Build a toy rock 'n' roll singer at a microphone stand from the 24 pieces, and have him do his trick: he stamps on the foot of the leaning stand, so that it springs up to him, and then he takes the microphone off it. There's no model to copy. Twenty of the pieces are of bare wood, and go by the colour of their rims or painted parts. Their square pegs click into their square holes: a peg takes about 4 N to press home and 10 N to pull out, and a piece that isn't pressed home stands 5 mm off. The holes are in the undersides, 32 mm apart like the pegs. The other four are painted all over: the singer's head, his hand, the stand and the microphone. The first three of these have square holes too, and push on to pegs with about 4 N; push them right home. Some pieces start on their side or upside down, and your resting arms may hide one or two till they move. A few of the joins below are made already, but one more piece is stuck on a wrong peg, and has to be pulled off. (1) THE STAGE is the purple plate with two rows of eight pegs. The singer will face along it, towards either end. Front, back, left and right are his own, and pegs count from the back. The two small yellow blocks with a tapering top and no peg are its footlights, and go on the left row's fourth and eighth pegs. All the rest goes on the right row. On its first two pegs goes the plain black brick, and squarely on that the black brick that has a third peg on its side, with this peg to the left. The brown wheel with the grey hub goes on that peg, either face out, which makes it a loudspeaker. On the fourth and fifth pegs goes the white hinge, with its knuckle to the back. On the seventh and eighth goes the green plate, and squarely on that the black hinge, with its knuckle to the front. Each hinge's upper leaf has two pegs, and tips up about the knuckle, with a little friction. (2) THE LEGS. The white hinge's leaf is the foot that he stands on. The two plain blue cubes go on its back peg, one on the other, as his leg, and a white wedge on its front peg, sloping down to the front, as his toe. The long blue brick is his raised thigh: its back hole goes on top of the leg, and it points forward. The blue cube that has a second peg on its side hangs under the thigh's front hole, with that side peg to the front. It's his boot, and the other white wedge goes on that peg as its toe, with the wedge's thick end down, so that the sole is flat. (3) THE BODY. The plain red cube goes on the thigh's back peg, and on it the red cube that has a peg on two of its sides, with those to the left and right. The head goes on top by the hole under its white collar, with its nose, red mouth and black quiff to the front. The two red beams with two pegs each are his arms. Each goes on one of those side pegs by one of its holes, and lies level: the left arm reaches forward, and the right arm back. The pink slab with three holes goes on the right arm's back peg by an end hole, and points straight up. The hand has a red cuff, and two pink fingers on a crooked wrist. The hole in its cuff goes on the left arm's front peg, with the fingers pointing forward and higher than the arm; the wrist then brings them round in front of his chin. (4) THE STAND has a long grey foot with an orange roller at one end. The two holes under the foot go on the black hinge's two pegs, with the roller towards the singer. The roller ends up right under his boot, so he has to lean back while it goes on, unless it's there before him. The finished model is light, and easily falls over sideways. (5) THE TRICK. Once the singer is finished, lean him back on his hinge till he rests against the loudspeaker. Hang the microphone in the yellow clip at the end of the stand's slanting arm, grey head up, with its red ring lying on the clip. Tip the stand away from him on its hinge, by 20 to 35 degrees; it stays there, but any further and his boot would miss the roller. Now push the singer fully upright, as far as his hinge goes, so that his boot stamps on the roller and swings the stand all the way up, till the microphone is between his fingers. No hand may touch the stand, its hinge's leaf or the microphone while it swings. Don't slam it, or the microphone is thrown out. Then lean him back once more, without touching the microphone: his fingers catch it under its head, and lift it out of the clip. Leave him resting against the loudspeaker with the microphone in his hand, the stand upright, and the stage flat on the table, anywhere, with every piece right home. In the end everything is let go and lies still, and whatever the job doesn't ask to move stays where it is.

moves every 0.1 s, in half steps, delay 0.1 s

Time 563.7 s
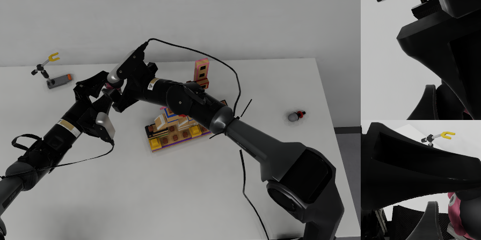C565 R466653348424547545553505585067 L465653347551504586503600493068

hold
hold
hold
R498504498
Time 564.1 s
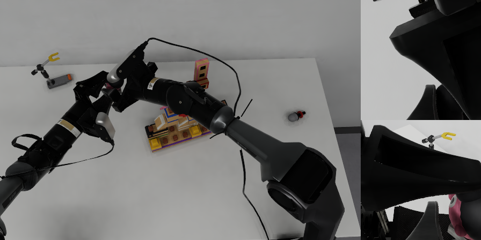C565 R465653348423547544552505585067 L465653347551504586503600493068

R498504498
R498504500
R498504500
R498504500
R498504500
R498504500
R498504500
R498506500
R500506500
R500520504496502500500
R500530506494502500500
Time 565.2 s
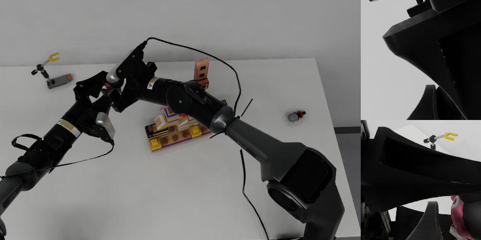C565 R465653347423547544552505585067 L465653347551504586503600493068

R500538508494504500500
R502538508494504498500
R504532508496504498500
R504524508
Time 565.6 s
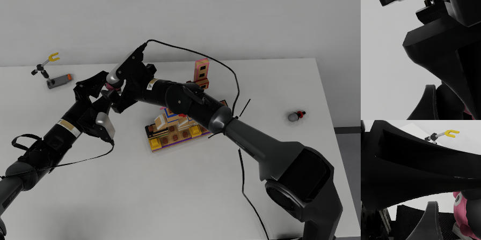C565 R465655347423547543552507585067 L465653347551504586503600493068

R504522508498502498468
R504520506498502498468
R504520506496502498482
R502520504496502498490
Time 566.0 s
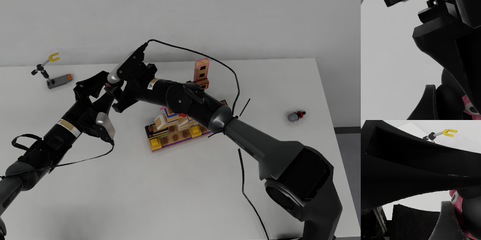C565 R465655348423547543552507585047 L465653347551504586503600494068

R500520502496502498490
R500520502496502498490
R500502496498500500490
R498486492500498502490
R498488494
R500490496
R500490496
R500490496
R500490496
R500490496
R500490496
R500492496
R502492498
R502492498
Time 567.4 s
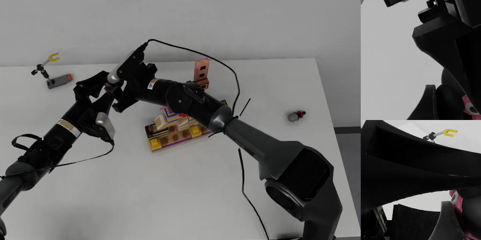C565 R465655348423548543552507585047 L465653347551504586503600494068

R500492498
R500494496
R500492498
R500494498
R500494498
R500494498
R500492498
R500492498 L500500500500500502520
R500494498 L500500500500500502520
R500494500 L500500500500500500513
R500502504
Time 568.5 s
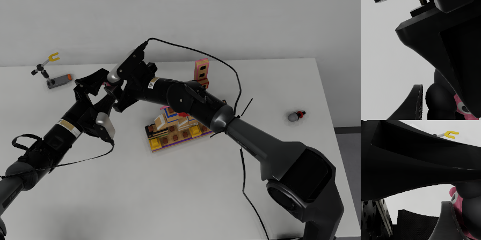C565 R465653347423547543551507586047 L465653347551504586503600494087

R500508504
R500508504
R500508504
R500508504 L494492490
R500508504 L491486480502500496500
R500508504 L480488459
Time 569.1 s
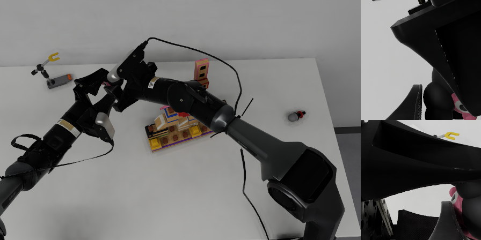C565 R465653347423547543551507586047 L465652346551504586502600494087

R500508504 L473494445
R519508511498504498490 L461496478488494489500
R541510518 L453496518477486481500
R559494521 L452496540473480475491
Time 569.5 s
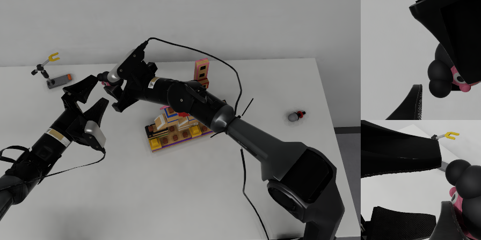C565 R467653348423547543552508585047 L459652343548506588507599490087

R573476526502500496490 L454496544475478473491
R571466519 L460500538479480475495
R570460511506496498490 L462504538479480475492
R570460507506494498490 L460504538479478473493
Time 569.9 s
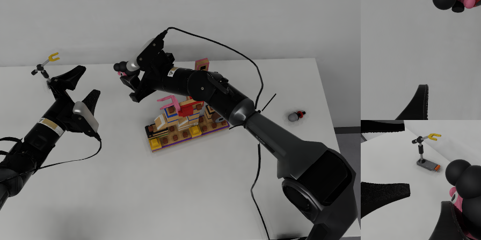C565 R478646352423546544553506585047 L452651349539510591520596480075

R566462505506494498490 L460504538479478475500
R568462501506492498490 L460508536479478473493
R570464495506492500490 L460510534479478473493
R566466493506492500490 L464510532481480475500
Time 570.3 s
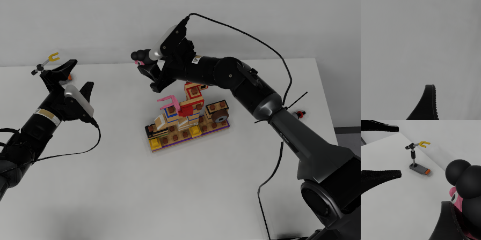C565 R490638353421543544550503586047 L446651355531516594535590474066

R571474485506492498490 L464510530481480475493
R575482478506490498490 L462512530481478473493
R573488476504490498490 L465512528483480475500
R570510469502488498490 L463514528483478475492
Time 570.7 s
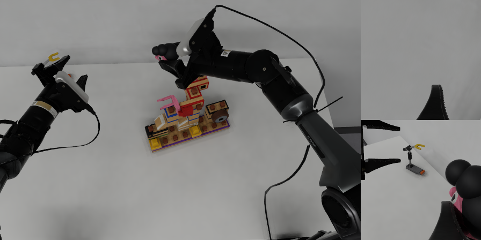C565 R502632351420541544548499588047 L441653360523521595548582470059

R566530463498488498490 L463516528483478473493
R560542463496488498490 L465516524485478473500
R539560470496490500490 L463516524485478473493
R523576477496492500490 L461518524483476473493
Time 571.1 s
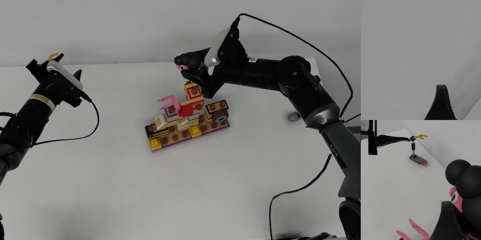C565 R512637346418541540543500590047 L435655364516527595561573470049

R511572485496494500490 L465516522485478475500
R510560494 L463520522483476473493
R510548504500500500490 L459524524483472469493
R508536506 L453530524482468467490
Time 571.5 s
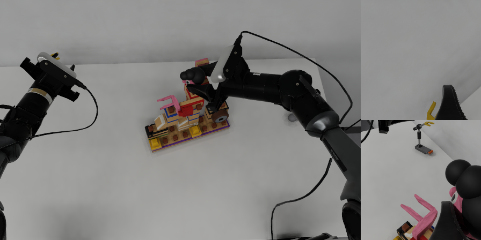C565 R514645344417541538541500591047 L429658368507533594574561473039

R506528506 L453532522482466467493
R504520504 L451534520482466465490
R502516502 L451536520482464465492
R502518500 L453538518482464465491
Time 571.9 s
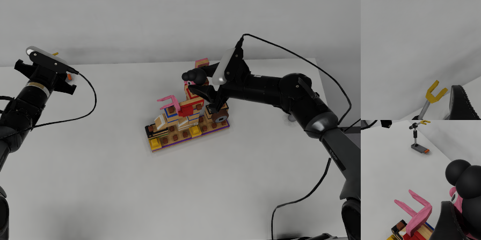C565 R515647345417541539543499590047 L422663372497542591588544483026

R502518500 L455538516483464469494
R502518500 L455540512483464469500
R502516500 L453542510485462469500
R502516500 L456546506484462467500
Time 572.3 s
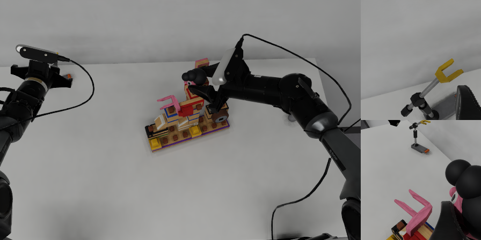C565 R515647345418541539543499590047 L415670374487552585596529497020

R500514500 L456550504484460467500
R500512500 L458552502485460469500
R500512500 L460552500485458469500
R500512500 L460554498485460473500
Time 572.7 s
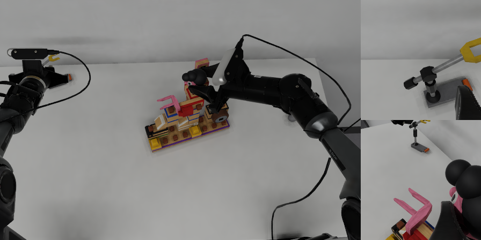C565 R515647345418541539543499590047 L408679374479562576598512517020

R500512500 L464550496487462477500
R500512500 L472540497489472483500
R500510500 L478532503493480488500
R500506500 L482526509496488494500
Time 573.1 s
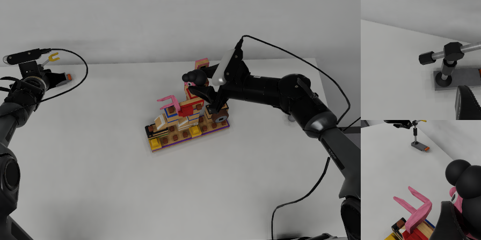C565 R515649345418541539543500590047 L403686374474569568595504532020

L485522511498490496500
L488520509498492496500
L490516508498494498500
L490514508
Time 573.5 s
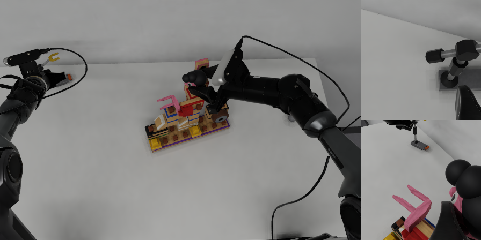C565 R515649346418542539543500590047 L402690376473570566593502536020

L490514508498494498500
L488514507
L490510506
L492504502
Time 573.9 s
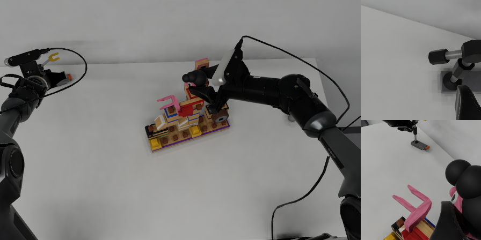C565 R515649345418542539543500590047 L400692377473571565593501537020

L494500502
L496498500
L496498500
L496500500
L496500500
L496500500
L496500500
L496500500
L496500500
L496500500
hold
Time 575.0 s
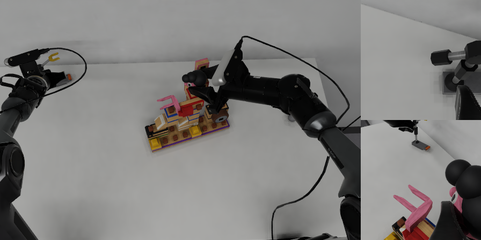C565 R515649345418542538542500591047 L400692377472571565593501538020

hold
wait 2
R498504498498498502490
R496508496498496504490
R498512496498496504490
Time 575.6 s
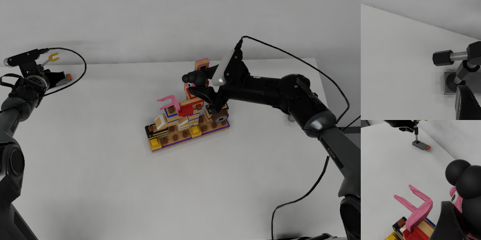C565 R515649345417541537542501591047 L400692377472571565592502538020

R500512500
R502510504500502502490
R504510508
R504508508
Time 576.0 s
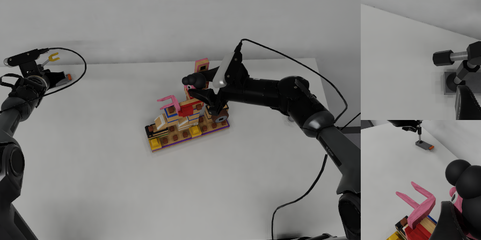C565 R515651345416540536541503591047 L400692377472571565592502538020

R504508508
R502508504
R502506502
R502502502
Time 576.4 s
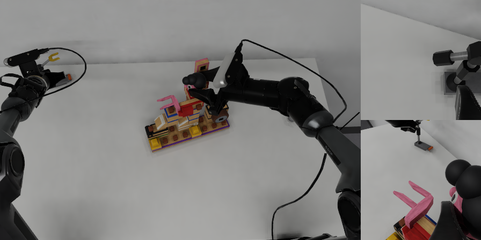C565 R515652346416539537541503591047 L400692377472571565592502538020

R502500502
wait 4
R506504506500502496490
R507508512498504494490
R507506512500504494490
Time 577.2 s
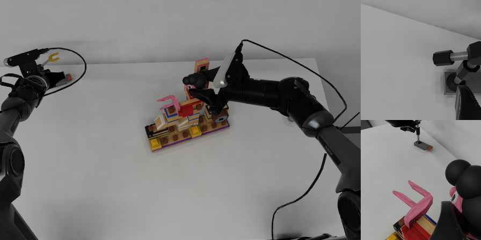C565 R515652346416540537542503591047 L400692377472571565592502538020

R507504512
R502510504500500496490
R498514498
R494516494500498496490
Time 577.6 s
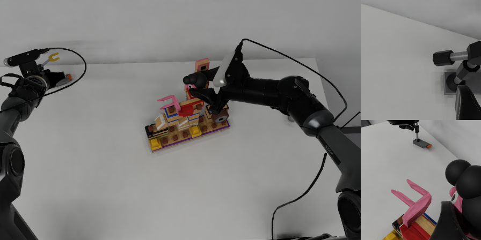C565 R515652346417541537542503591047 L400692377472571565592502538020

R492518492
R498508496500500498490
R502498500500502502490
hold
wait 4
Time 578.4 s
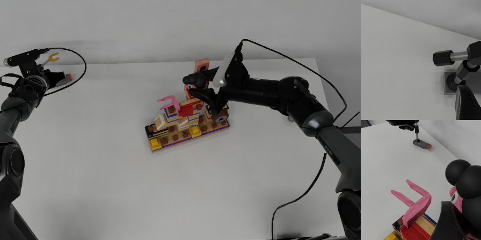C565 R515652346417541538542503591047 L400692377472571565592502538020

hold
hold
hold
R502520498500498496490
R504540498496498492490
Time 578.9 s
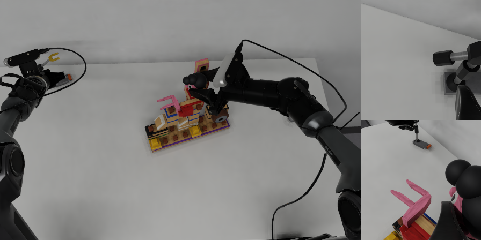C565 R515653346417541538542503591047 L400692377472571565592502538020

R504552498494498492490
R506562498490498492490
R506568498488500489490
R508574496487500487490
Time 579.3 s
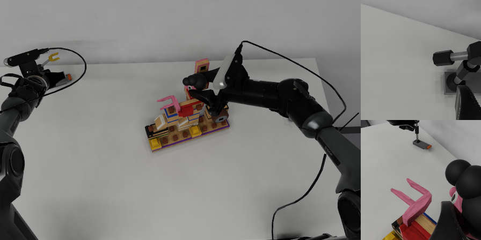C565 R515653346416539538542502591047 L400692377472571565592502538020

R508572496487500487490
R506570496487498487490
R504548496490498492490
R502530498494498496490
R500520498496498498490
R500506500498500500490
R500508500
R500510500
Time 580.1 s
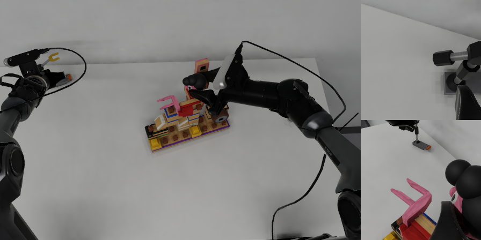C565 R515653346416539538542501591047 L400692377472571565592502538020

R500510500
R500510500
R500510500
R500510500
R500510500
R500510500
R500508500
R500508500
R500508500
R500508500
R500508500
R500508500
R500508500
R502508500
R502508500
R502526500494500496490
R506544498488500491490
R506560496486498489490
R508576496487498487490
R510582494487498485490
R510582494487498485490
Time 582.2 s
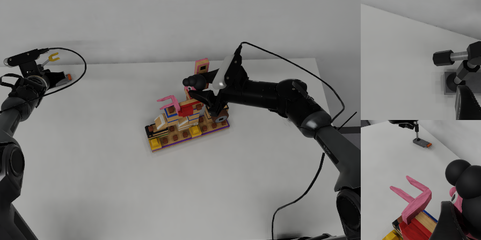C565 R515654346416540537542503591047 L400692377472571565592502538020

R510578494487498485490
R510574492487498485490
R506544494492498490490
R502520496498498494490
R500508498500498498490
R500496498502498500490
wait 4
R500500498
hold
R500498500500500500514
R500498500500500500507
hold
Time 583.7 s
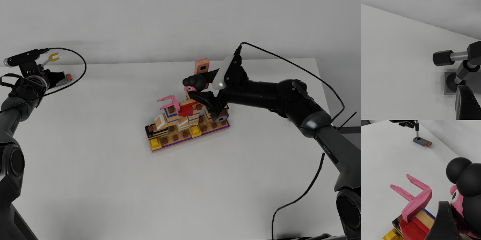C565 R515656346417542536541503591056 L400692377472571565592502538020

R500488502
R500484502
R500484502
R498484502
R506476492
R513468485502498504500
R531460477
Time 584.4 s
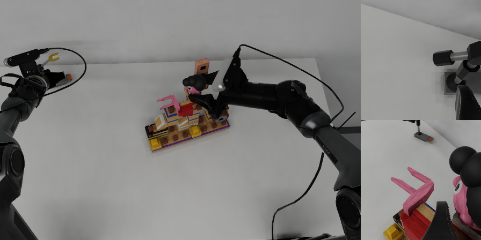C565 R516656345417543536541503591054 L400692377472571565592502538020

R545454472
R538434468500496498500
R524414465496494492500
R498414464491494486505
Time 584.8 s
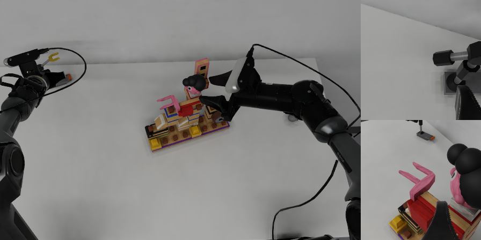C565 R522650340417545533539504592054 L400692377472571565592502538020

R482424463487496481505
R477448471481504477508
R477464477479510475506
R485470485481520475507
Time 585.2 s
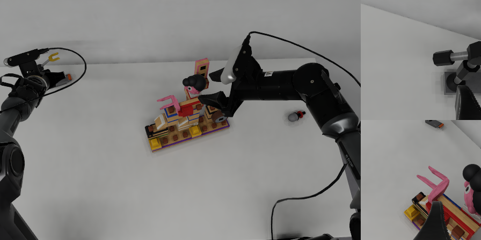C565 R520642336425560528541508591063 L400692377472571565592502538020

R490472492483526477505
R494476498485534479507
R496476502487538481505
R496478506491542486507
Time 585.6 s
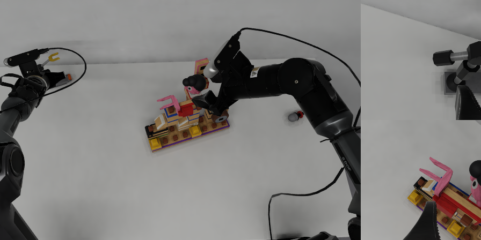C565 R519641335440573532556510582072 L400692377472571565592502538020

R498478508495544488506
R500480510498546492506
R499480512500546492500
R497482514504546496500
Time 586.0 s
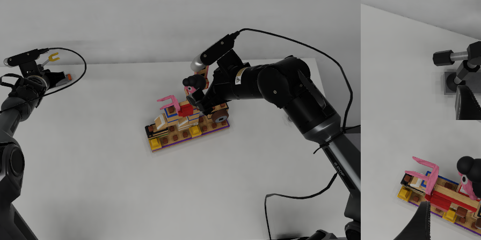C565 R519641336456580542575507566080 L400692377472571565592502538020

R497482514506548496500
R495488514510548500500
R493490514514546503500
R491498516512534503500
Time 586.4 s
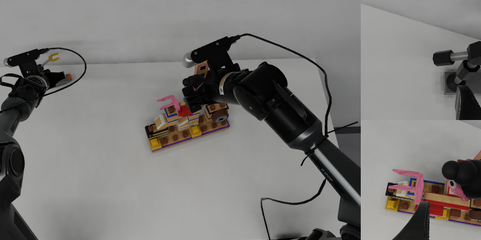C565 R519641337473580554590501544080 L400692377472571565592502538020

R489504517510520504500
R487508517506510504500
R487504515506504504500
R487502513506504504500
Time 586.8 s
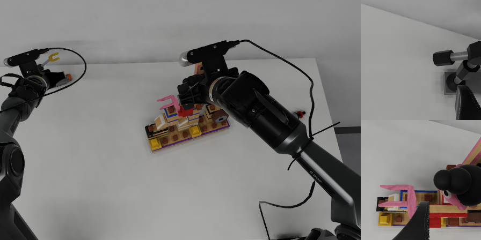C565 R518644340479579558594499535080 L400692377472571565592502538020

R487500511506502504500
R485500511506502506500
R485500511506502506500
R488496507506502506500
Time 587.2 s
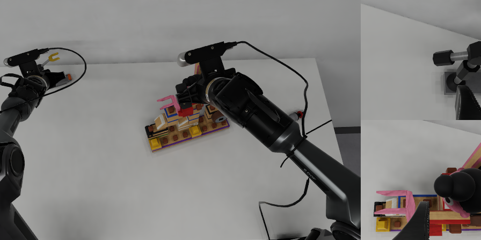C565 R518647341480578559594499533080 L400692377472571565592502538020

R490492504504500504500
R492488502504498504500
R492486502504498504500
R492486502504498504500
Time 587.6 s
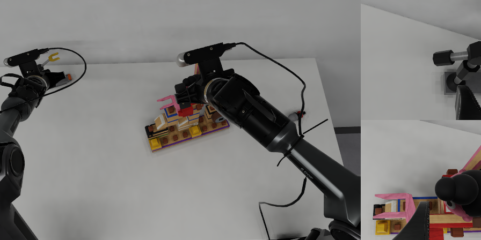C565 R518648342481578559595499532080 L400692377472571565592502538020

R492486502504498504500
R492486502504500504500
R492486502504500506500
R492484502504498504500
R492484500504498504500
R492484500504498504500
R492484502504500506500
R492484502504500506500
R489492514506500506500
R487500527506500508500
R482506535508500508500
R482508537508500508500
R487500525506500508483
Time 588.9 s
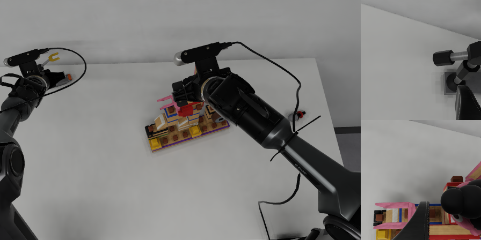C565 R515650346479577560594500533080 L400692377472571565592502538020

R491492516506500508483
R496488510506500506491
R496486506504500506500
R496484506504500506500
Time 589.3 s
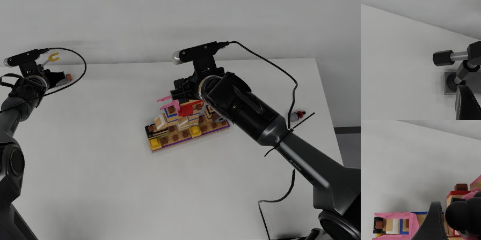C565 R515651347479577561594500533063 L400692377472571565592502538020

R498484506504500506500
R500478504504500510500
R504470500503498514500
R508470502503498516500
R510470502503498516500
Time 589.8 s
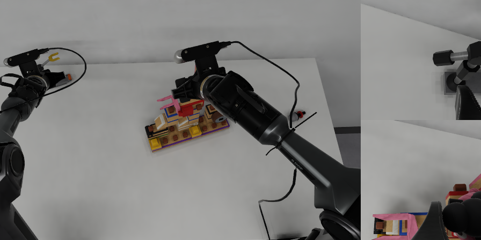C565 R516651347477577560594503533063 L400692377472571565592502538020

R514472507503498516500
R518474509503498516500
R521474511503498518500
R523474511501500520500
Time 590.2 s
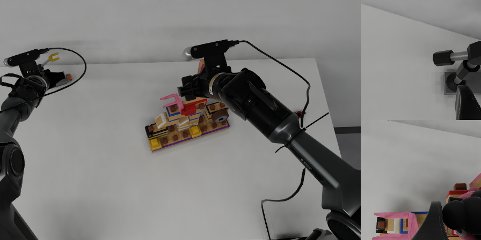C565 R519651348472576558594509533063 L400692377472571565592502538020

R525476513501500522500
R527476513501500522500
R531478516501498524500
R533478518501498526500
